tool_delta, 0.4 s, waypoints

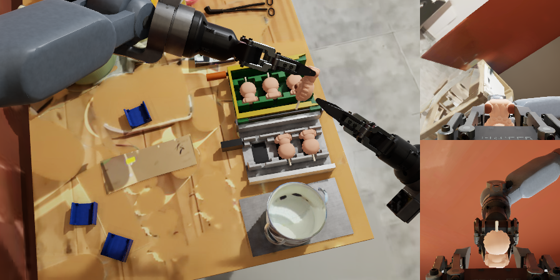R 146 598 279, -82 -38 43, 6 -80 -60, 52. L 110 553 320, 94 29 -21, 10 -78 -61, 35. Camera 868, -7 93 35, 100 7 0

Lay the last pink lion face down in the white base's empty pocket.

R499509549503498500501 L500500500500500500465
